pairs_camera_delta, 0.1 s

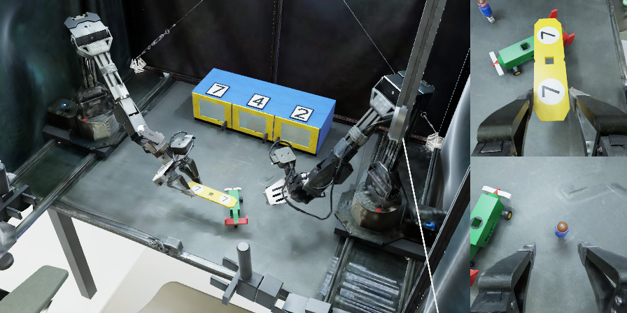R 120 103 1369, -32 10 94, 90 -28 34, 46. L -113 90 1347, 68 69 24, -38 61 -70, 40. Camera 1076, 0 -73 -68

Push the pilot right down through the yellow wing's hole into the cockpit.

R: position x=+5 y=+1 z=+14 rotation rx=+1.2 ry=+0.9 rz=-0.9 grip=+1 | L: position x=+23 y=-7 z=+12 rotation rx=-0.8 ry=+7.1 rz=+7.8 grip=-39
